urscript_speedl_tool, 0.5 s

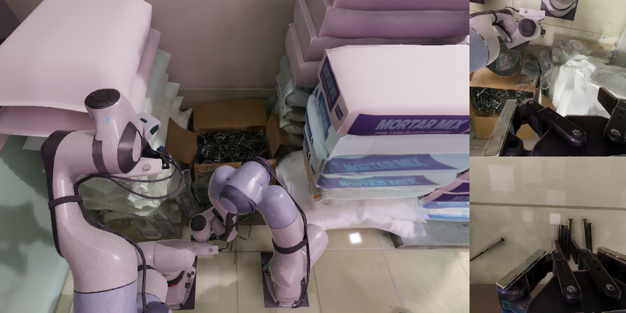R -140 1365 339, -1 100 3, -100 0 -9, 21. L -269 700 401, -1 100 8, -98 0 -19, 88. Camera 1379, 1 84 54, 100 -2 0

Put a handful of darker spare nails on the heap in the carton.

speedl(in_tool([0.001, 0.001, -0.161, 0.01, 0.02, 0.00]), a=5) # right
rq_move(255) # right
speedl(in_tool([0.000, 0.000, 0.000, 0.00, 0.00, 0.00]), a=5) # left
rq_move(0) # left
